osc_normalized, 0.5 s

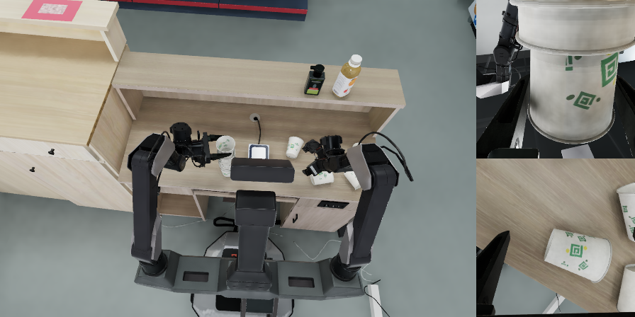R 373 -272 128, 44 13 -89, 58 -79 17, 106. L 381 93 241, 19 -97 -12, 98 19 -1, 66. Camera -142 45 1158, 46 0 -89, 2 -100 1

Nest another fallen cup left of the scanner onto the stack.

[0.000, 0.000, 0.000, 0.000, 0.000, 0.000, -1.00, -0.002, 0.002, -0.145, 0.001, 0.011, 0.037, -0.70]
